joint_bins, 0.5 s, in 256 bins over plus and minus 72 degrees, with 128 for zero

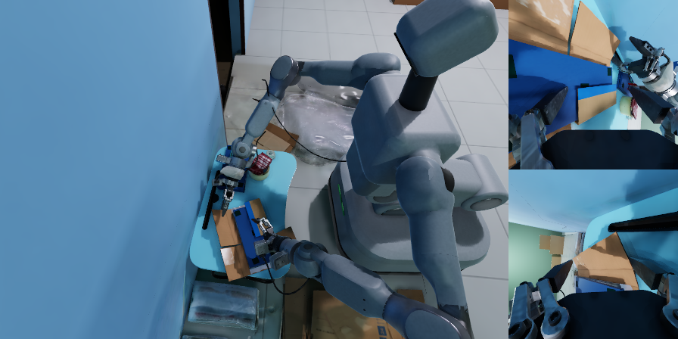R joints 10 66 -85 69 143 -13 -17, 570 115 48, 27 84 -46, 17 -52 -84, 101. L joints 29 -12 45 -113 -131 3 -5, 436 187 63, 58 -54 -61, 20 -63 75, 101. Camera 433 573 1082, 0 -55 -83, -100 -1 0

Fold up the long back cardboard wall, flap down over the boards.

132 127 126 127 127 114 124 254 128 128 128 128 128 128 128 255
